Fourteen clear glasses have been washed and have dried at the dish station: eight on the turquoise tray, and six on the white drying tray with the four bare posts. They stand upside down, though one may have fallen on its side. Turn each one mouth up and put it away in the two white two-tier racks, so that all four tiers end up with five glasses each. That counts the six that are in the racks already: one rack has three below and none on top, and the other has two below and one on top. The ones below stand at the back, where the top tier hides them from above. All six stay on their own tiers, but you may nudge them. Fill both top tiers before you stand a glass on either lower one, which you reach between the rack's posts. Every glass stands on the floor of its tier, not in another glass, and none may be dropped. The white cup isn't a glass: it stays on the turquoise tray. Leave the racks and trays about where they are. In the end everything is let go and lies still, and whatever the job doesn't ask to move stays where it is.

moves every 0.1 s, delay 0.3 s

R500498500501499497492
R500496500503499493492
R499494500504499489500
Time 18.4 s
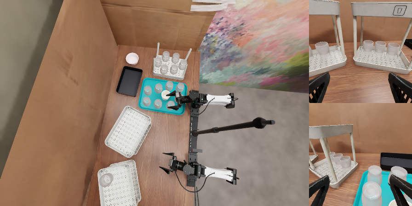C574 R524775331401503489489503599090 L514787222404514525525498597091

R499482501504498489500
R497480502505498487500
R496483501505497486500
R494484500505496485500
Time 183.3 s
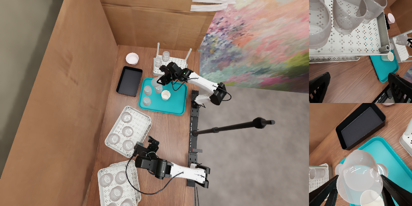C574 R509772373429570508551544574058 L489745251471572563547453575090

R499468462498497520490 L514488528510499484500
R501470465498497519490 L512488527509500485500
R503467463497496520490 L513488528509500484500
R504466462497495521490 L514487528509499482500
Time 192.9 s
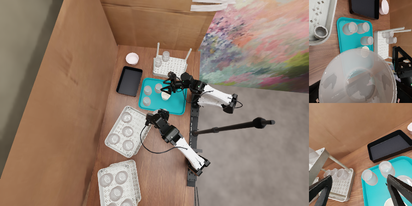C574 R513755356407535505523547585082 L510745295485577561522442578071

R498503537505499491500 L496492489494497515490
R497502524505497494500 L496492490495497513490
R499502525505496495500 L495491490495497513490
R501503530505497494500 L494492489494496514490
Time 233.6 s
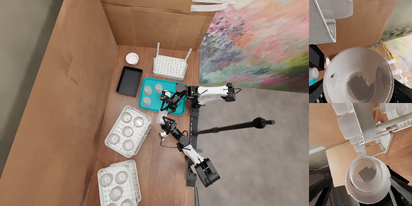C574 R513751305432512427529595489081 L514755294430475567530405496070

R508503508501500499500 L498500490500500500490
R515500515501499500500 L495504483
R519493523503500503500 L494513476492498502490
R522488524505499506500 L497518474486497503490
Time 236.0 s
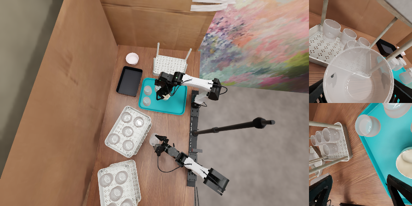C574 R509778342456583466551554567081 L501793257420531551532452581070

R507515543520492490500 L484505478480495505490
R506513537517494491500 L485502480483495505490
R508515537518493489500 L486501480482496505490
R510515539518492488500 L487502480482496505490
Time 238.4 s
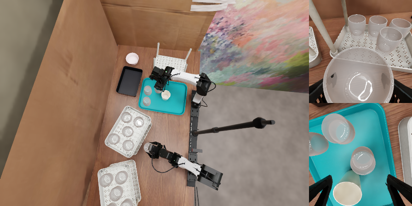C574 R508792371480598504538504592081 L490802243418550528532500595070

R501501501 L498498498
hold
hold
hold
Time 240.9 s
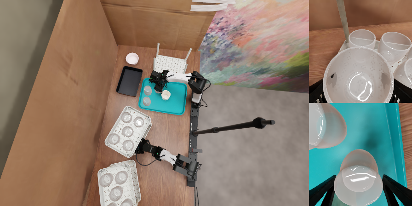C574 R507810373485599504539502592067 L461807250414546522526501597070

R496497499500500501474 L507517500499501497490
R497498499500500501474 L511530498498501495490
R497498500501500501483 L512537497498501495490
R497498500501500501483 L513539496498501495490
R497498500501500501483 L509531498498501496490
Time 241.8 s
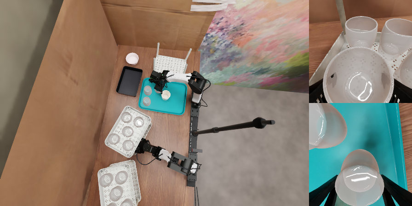C574 R507810373485599504539502592059 L462816250415547523526501596070

R498498500 L503506500499500499510
R498498500 L503507500499500498507
R498498500 L505510499499500497500
R498498500 L505509499499500497500
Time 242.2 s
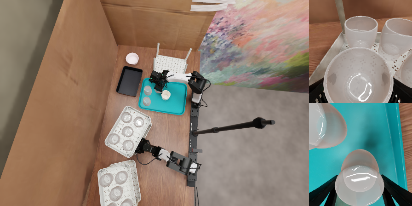C574 R507810373485599504539502592059 L461816251414545523527501596076

R498498500 L505510499498500497500
R495483501501500503490 L512505498498500497500
R492468503502500504490 L519499496498500497500
R490464504502500505490 L521496496499500497500
R487454507502500509490 L524487495
R491446507501501510490 L524480495
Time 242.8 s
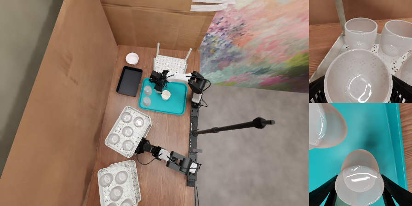C574 R508810373486599503539502592059 L461816251414545523527501596080

R494446506500501510490 L524482495500499501500
R495448506500501518490 L529480499506500497500
R498453507499502523490 L534477503512501493500
R500455497498503526490 L534472507518501490511
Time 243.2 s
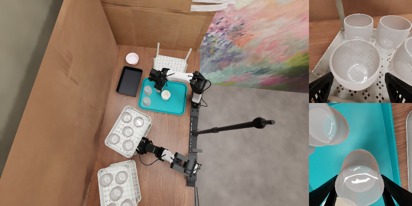C574 R507801373487599503539502592059 L468814250415547524528501596080

R503460484496503526490 L530470512521501490511
R500466469493501525490 L527471516522501489506
R498469461491499524490 L525471517522502489500
R498476466492499518490 L517475515518501492500
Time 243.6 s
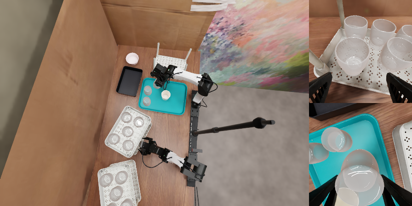C574 R506788375467594506541509591059 L476807250419551528528491596087

R499478461491498519490 L515467517519501493500
R499477458490498521490 L516461519520502493500
R501480465491498516490 L512463517518501496500
R501479462490497517490 L514462517518501495500
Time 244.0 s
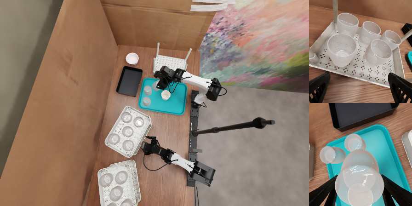C574 R506781367448585503539521590059 L483801253426555537526472592090

R501481459489497518490 L520468516517502491500
R504484462489497515490 L518471514515502492500
R504483460488496516490 L518464515517502493500
R503483457487495517490 L522463516517502491500
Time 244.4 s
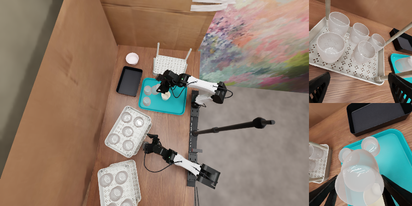C574 R506777357434575498533532589059 L488794257431556546523457587090

R505487461488495514490 L520466514515502492500
R507486460487494514490 L521461515517502492500
R506485458486494515490 L524461514518502490500
R507487464488494512490 L521466513515502492500
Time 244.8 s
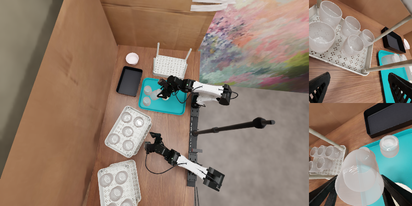C574 R507774346423563489524544586059 L494787260437557553518444581090

R508487465487494512490 L523461513516502491500
R507486465486495513490 L526460513516503489500
R508488470488495511490 L523464511515502491500
R508487472488496510490 L524460511516502491500
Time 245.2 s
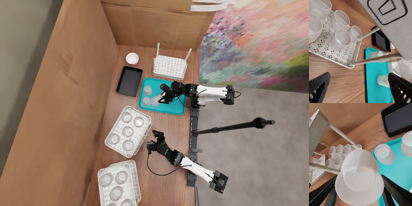C574 R508772335416550479512555582059 L499779264443555561513432573090

R508485471487496512490 L528461509515503488500
R507486475489496511490 L525464508514503490500
R509485476488497511490 L525459508515503491500
R508483476487497512490 L529459507515503488500
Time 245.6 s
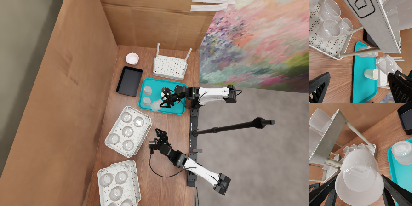C574 R510770324412537469500565576059 L506770266450553568505423564090

R508484479488497510490 L527464506514503490500
R509481480487497510490 L527463505514503488500
R510478478486496512490 L529466503514503485500
R512473476484495514490 L528467506515503483500
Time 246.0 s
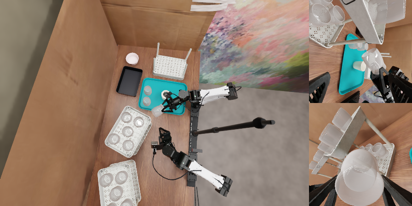C574 R512766315411521459486573567059 L513760268457550575497416554090

R513472478483496514490 L526467508515503482500
R511479486486498510490 L518479510511503486500
R508486495490500506490 L511488510507502491500
R505489501493501504490 L506497509504502494500
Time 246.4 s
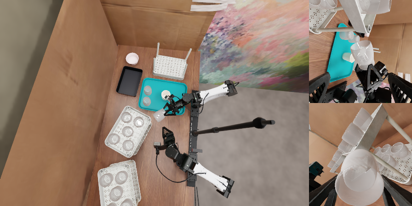C574 R514760305413502451471578555059 L519751269465546582485411544090

R506487500494501505490 L502499509502501497500
R507485499494500506490 L500499509
R507486499494500506490 L500499508
R506488500495500505490 L499499505
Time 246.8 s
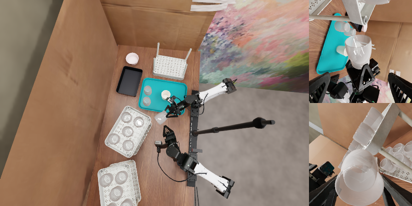C574 R516757302414493449466582546059 L521749272470544585478410538090

R505491501496500504490 L499498502
R504492502498501503490 L500498501
R503492503498501503490 L500498500
R503492503499501503490 L500498500
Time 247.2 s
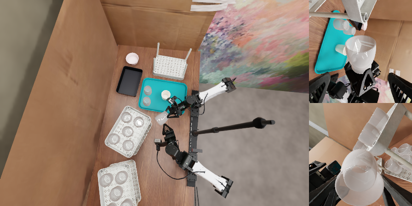C574 R517755301415488449463583542059 L521749275472544586477410538090

R503492503499500504490 L500498500
R503492503499500504490
R503493502499500503490
R502497500
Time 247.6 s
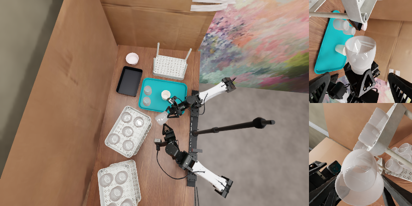C574 R518755301415488449463583541059 L521749275472543586477410538090

hold
hold
L501498500
hold
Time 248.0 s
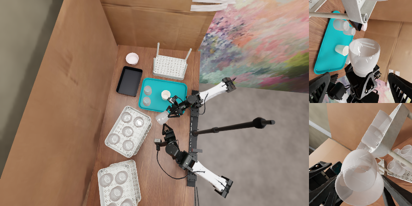C574 R518753301415485449461583540059 L521749275472544585476410538090

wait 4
L497495509501502501500
L493491518502504501500
L489497525502504501500
L487509528500503499500
L489518528498501497500
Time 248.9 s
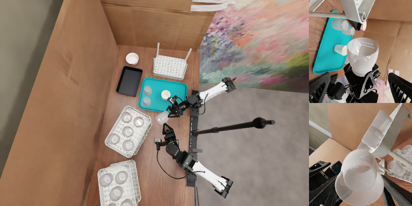C574 R518753301415484449461583540059 L521747276472542586478410537090

L489519528498500497500
L490518524498499497500
L491520521498498497500
L493518512497498497500
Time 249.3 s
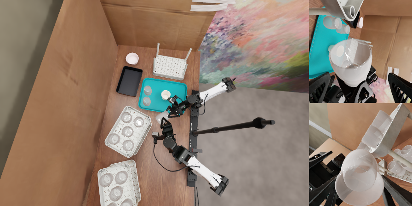C574 R518753301415484449461583540059 L518748285475540588482409536090

L496516505497499497500
L497514501497499497487
L498513501498499497487
L498512501498499497493
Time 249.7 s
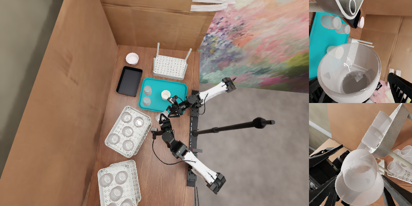C574 R518753301415484449461583540059 L516752291475541588481409537090

R501502499 L498511501
R501502499 L498511501
R501502499 L498511501
L499510500498500499474
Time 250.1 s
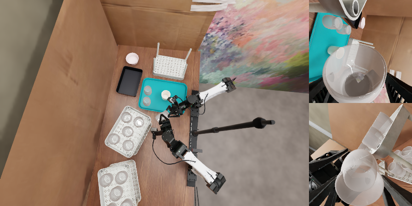C574 R518753301415483450460582540059 L516752291475542587479410537078

L499508500499500499474
R501499498 L499504500499500500483
R501499498 L499504500499500500483
L499503500499500500483
